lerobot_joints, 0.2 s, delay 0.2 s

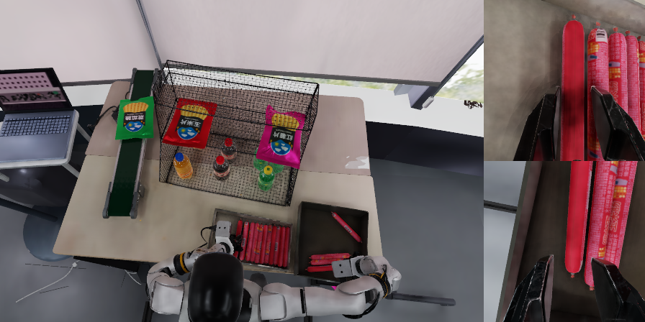R joints -28 -102 80 49 20 -73 42, 122 -397 50, 6 20 -98, 99 14 9, 28. L joints -23 26 -53 -33 -90 17 72, 216 -27 19, 56 -39 -73, -8 -90 42, 24. Camera -10 -43 1113, 44 1 -90, 5 -100 1
{"right_j1.pos": -28.0, "right_j2.pos": -101.9, "right_j3.pos": 80.5, "right_j4.pos": 49.1, "right_j5.pos": 19.6, "right_j6.pos": -73.2, "right_j7.pos": 41.9, "right_grip.pos": 34, "left_j1.pos": -23.1, "left_j2.pos": 26.4, "left_j3.pos": -53.1, "left_j4.pos": -33.3, "left_j5.pos": -90.3, "left_j6.pos": 17.0, "left_j7.pos": 72.2, "left_grip.pos": 29}

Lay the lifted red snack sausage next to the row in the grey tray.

{"right_j1.pos": -30.4, "right_j2.pos": -93.9, "right_j3.pos": 79.9, "right_j4.pos": 53.0, "right_j5.pos": 18.1, "right_j6.pos": -68.5, "right_j7.pos": 48.2, "right_grip.pos": 32, "left_j1.pos": -23.6, "left_j2.pos": 25.4, "left_j3.pos": -53.5, "left_j4.pos": -34.2, "left_j5.pos": -90.6, "left_j6.pos": 17.3, "left_j7.pos": 74.8, "left_grip.pos": 25}
